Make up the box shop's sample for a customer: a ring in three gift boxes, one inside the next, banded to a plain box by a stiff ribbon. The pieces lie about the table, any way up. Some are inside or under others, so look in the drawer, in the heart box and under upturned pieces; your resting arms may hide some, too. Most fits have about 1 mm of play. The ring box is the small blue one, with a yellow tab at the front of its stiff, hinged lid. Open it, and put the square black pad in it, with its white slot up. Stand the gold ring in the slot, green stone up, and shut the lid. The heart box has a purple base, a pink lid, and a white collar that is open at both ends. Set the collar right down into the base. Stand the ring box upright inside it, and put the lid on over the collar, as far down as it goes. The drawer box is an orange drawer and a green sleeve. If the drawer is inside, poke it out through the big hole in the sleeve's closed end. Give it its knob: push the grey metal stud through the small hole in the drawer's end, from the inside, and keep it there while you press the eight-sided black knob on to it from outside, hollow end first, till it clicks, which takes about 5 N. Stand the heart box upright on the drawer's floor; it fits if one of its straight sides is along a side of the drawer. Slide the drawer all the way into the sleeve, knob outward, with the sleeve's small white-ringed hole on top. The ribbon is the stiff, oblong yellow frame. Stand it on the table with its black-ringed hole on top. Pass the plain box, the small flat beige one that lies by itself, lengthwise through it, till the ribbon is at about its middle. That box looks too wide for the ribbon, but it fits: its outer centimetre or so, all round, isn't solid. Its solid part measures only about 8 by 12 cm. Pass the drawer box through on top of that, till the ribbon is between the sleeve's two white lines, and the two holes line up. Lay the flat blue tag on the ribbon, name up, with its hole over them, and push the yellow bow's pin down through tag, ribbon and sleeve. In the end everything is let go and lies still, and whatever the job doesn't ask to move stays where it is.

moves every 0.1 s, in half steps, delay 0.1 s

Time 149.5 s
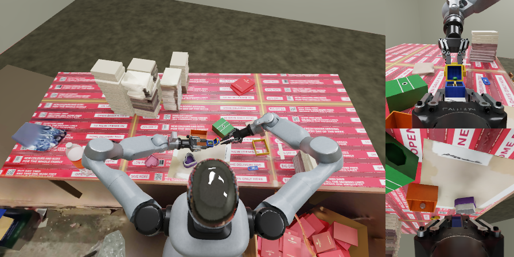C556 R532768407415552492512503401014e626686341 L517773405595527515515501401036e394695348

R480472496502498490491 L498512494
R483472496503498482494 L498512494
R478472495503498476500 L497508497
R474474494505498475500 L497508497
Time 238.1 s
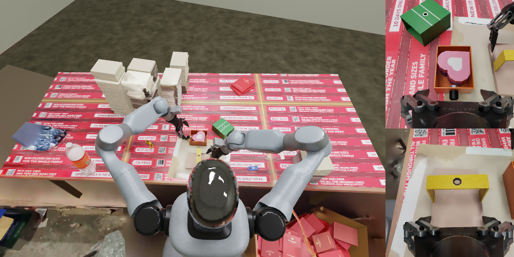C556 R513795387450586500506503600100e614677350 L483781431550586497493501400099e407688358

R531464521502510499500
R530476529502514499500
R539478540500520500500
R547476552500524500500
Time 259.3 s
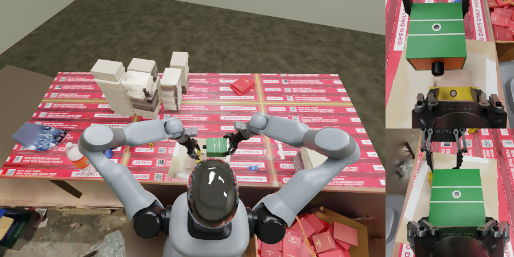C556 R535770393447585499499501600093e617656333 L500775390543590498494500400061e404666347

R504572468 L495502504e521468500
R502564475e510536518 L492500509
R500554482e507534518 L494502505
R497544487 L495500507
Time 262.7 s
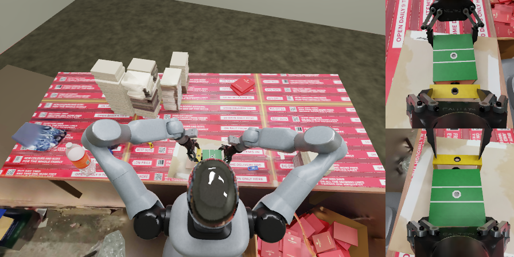C556 R529790387447585498499502600093e616665342 L499778391542591498493501400086e411659348

L500504497
L500504497
L499504498
L499504498
L499504496
L499504496
L499504498
L499504498
L500504497
L499504496
L499504496
L499504498
R497502500498498501490 L499504498
L500504497
R493500501 L499504496
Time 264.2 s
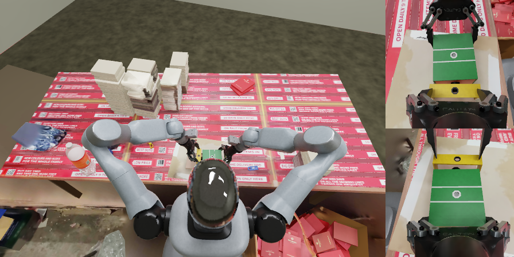C556 R529791387447585497499502600093e616665342 L499778391542591498493501400086e411659348

R488498502 L499504496
R487498500 L500504497
R490498501 L499504498
R493498504 L499504498
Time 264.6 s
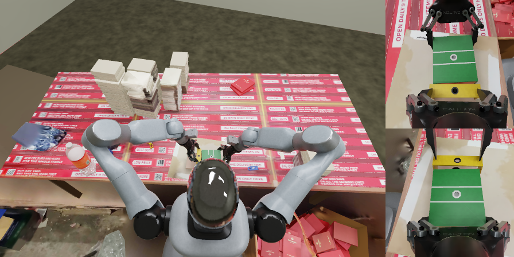C556 R528791387447585497499502600093e615666343 L499778391542591498493501400086e411659348

R492498506 L499504496
R491498505 L499504496
R487496500501504502490 L499504498
R490496498 L499504498
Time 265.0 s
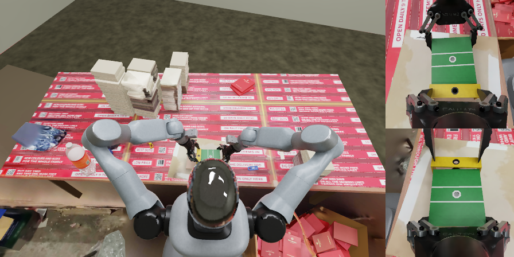C556 R527791388447585498499502600093e614666344 L499778391542591498493501400086e411659348

R493496498 L499504496
R497496500 L499504496
R498496501 L499504496
R498496501 L497504497
R497496500 L499504498
R497496500 L500504497
R498496501 L500504497
R498496501 L499504498
R497496500 L499504498
R497496500 L500504497
R498496501 L499504496
R498496501 L499504498
R490496498500504500490 L499504498
R484496493500508500490 L499504496
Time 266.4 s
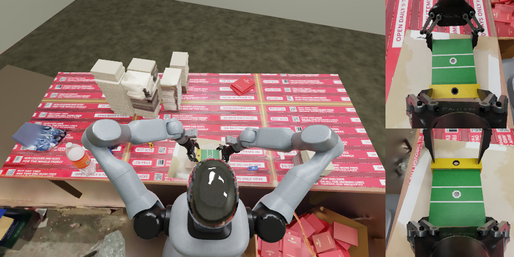C556 R526791388447585499502502600093e614666344 L499778391542591498493501400086e411659348

R469494495 L499504496
R460494500 L499504496
R456496501 L499504496
R460500500 L499504498
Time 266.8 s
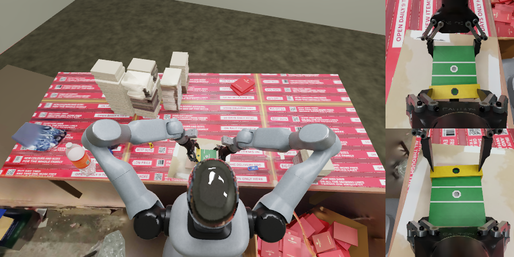C556 R519791387447585500504502600093e612666346 L499778391542591498493501400086e411659348

R474498501 L499504498
R477498501 L499504498
R477498501 L500504497
R477498501 L500504497
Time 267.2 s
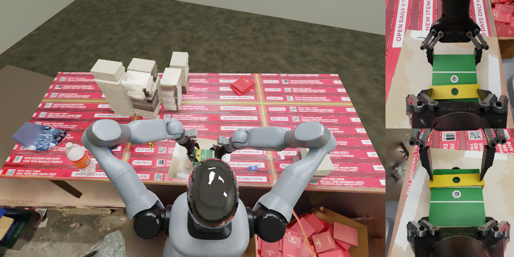C556 R515791387447585500504502600093e609666348 L499778391542591498493501400086e411659348

R482498500 L499504498
R487498500 L497504497
R487498500 L497504497
R484500500 L499504498
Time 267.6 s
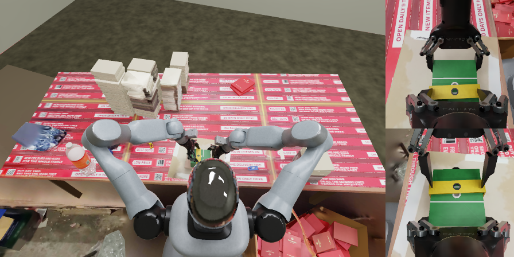C556 R512791388447585500504502600093e607666350 L499778391542591498493501400086e411659348

R482500500 L499504498
R487500500 L499504498
R493498501 L499504498
L499504498
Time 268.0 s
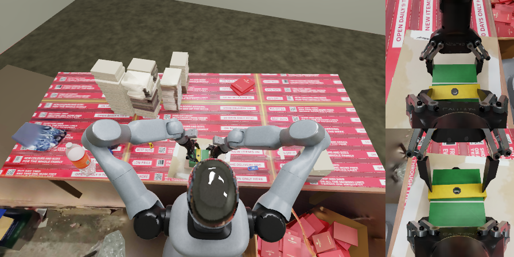C556 R510791388447585500504502600093e606666351 L499778391542591498493501400086e411659348

L499504498
L497504497
L497504497
L499504498
L499504498
L499504498
L499504498
L499504498
L499504498
L499504498
L499504498
R498502501498494501490 L499504498
R496502501498490501490 L499502498
R497502503500494500490 L497502497
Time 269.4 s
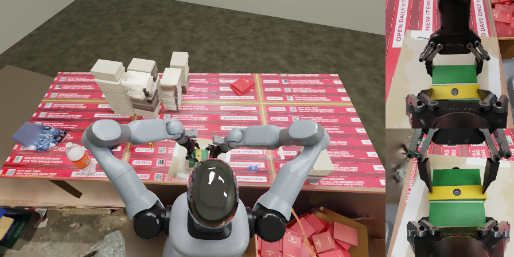C556 R509791388446584498501502600093e605667352 L499778391542591498493501400087e411659349

L497504497
L499504498
L499504498
L497504497
L497504497
L499504498
L499504498
L497502497
L497502497
L499504498
L499504498
L497504497
R501500502500500500514 L497504497
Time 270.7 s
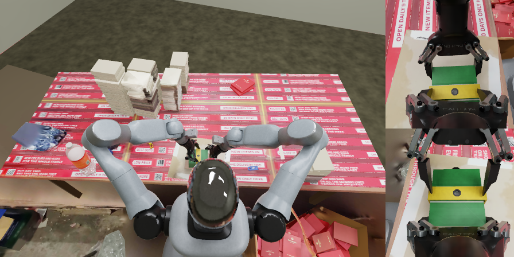C556 R509791388446584498499502600093e604667352 L499778391542591498493501400087e411659349

R500500500500500500509 L499504498
R500500500500500500508 L499502498
L497502497
L497504497
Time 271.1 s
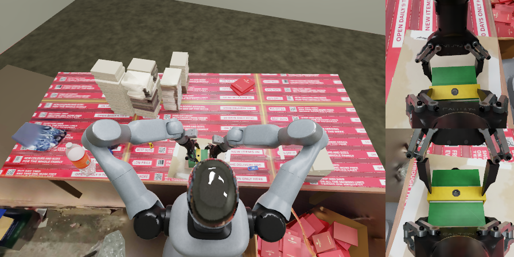C556 R509791388446584498499502600100e604667352 L499778391542591498493501400087e411659348

L499504498
L499504498
L497504497
L497504497
L499504498
L499502498
L497502497
L497504497
L499504498
L499504498
L497504497
L497502497
L499502498
L499504498
L497504497
R507490499 L497496497
R513480500 L499488498
R528460502 L487478500500496500500
R538444502 L478468511502492499500
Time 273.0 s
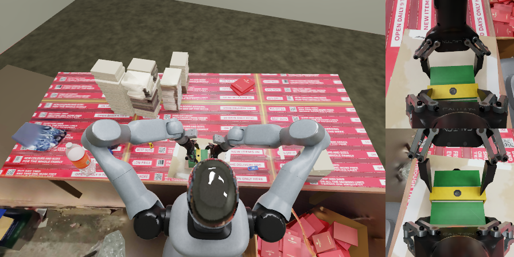C556 R510788388446584497499503600100e606665350 L498777390542591498494500400087e411659348

R528458505 L482476510502494499500
R533474501500500497500 L468492514502490499500
R547480494499498493500 L444502521500484497500
R550476500502500493500 L437504525500482497500e467500468
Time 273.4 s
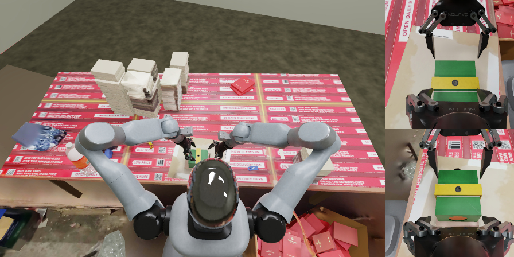C556 R519780387448586496498503600100e611660343 L490775392543590501502500400087e405658343

R557490496502500490500 L440504525503482497500e471498469
R568504490501498486500 L438506529503482497500
R573510490501496483500 L433510526500482497500
R546506495501498489500e515498484 L457502521502488499500
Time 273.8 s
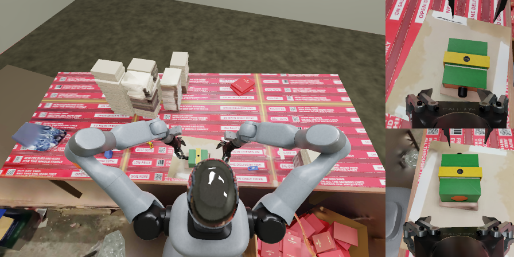C556 R530780386455589497497502600100e613657338 L479777395543590506513501401087e399659337

R546506495501500489500e517502483 L457500523503486497500
R559510489500498487500 L444504527503484497500
R572512489500496484500 L430510528503480497500
R547508494501498489500 L458502522503488497500
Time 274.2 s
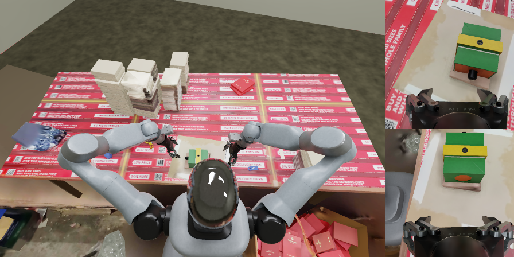C556 R541782384465593496494502600100e616656335 L468780399543589511523501403087e394662332

R546506492501500489500 L456502522502488499500
R562510489501498486500 L444504527502484499500
R575512489501496483500 L428508530503480497500
R547508494501498489500 L454502523503486497500
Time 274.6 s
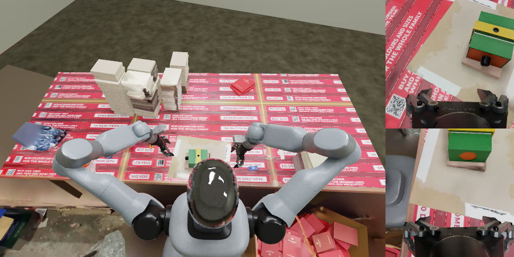C556 R553784382474597496492502600100e616653332 L457782402543589516533501406087e389665328

R546508492499500490500 L454502523502486499500
R562510489501498486500e513498484 L444504527503484497500
R573512487501498483500e514498480 L428510530503480497500
R545508491499498490500 L453504522502486499500
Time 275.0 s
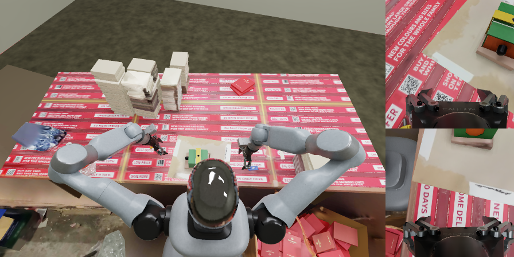C556 R565786381484599496491502600100e617652329 L446784405542588521543501410087e385668324

R543508492499498490500 L455500525502488499500
R559510492501498486500 L442502528503484497500
R569512489501498483500 L427508531503480497500
R543508492499498490500 L453504522502486499500
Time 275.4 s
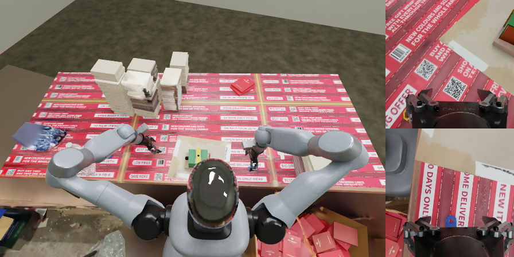C556 R576788379494600497489503599100e618651327 L435786408540588525552501415087e382671321

R525504495500498494500 L458500522502488499500
R521502497 L454504520502486499500
R519502497502500496500 L449506520502486499500
R514502498 L462504517502488499500
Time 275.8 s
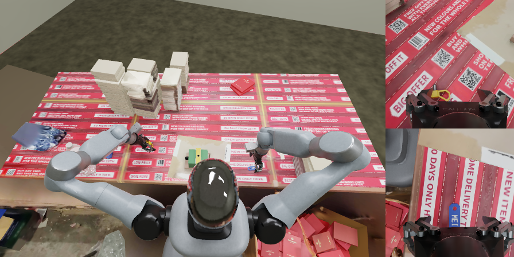C556 R582789377499600497488503599100e618650326 L425788412538588530561501420087e381673319

R512502498500500497500 L469502516502490499500
R508502501 L481500511
R506500500 L484500509502496499500
L484498509
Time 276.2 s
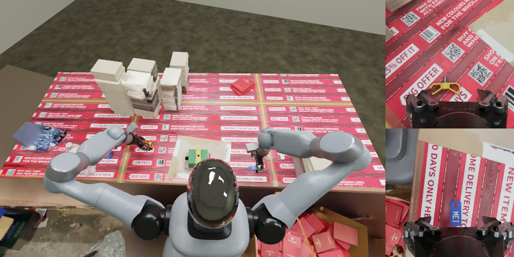C556 R583789377500600497488503599100e618650326 L421789414537587532564501423087e380675318

L484500509502496499500
L485500510502494499500
L487500509502494499500
L484498509
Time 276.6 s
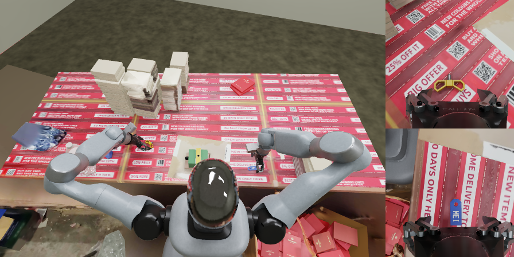C556 R583789377500600497488503599100e618650326 L418790414537587533566500425087e380675318

L487498509
L492498506
L498496504
L501494504
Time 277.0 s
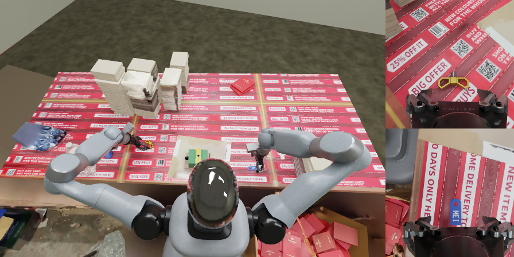C556 R584789377500600497488503599100e618650326 L416790415536587533567501426087e379676318

L500494506
L501494504
L500494506
L500494506
L500494506
L501496504
L501496504
L501496504
L500496503
L500496503
R500504500500500500460 L505506509
R500508500500500500460 L512518514
R500514500500500500460 L514528514
